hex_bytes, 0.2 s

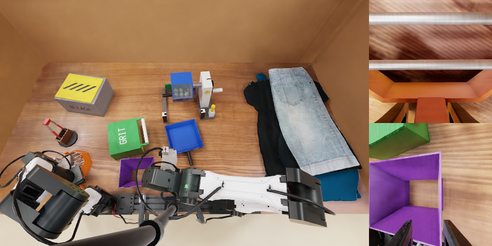R -103 680 149, -49 78 39, 86 51 7, 27. L -437 791 129, 1 100 -2, 86 0 52, 35. Camera 805, 0 89 46, 100 0 0

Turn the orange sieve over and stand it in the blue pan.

800800800800800800B4C7F481780D8037F2807FFF
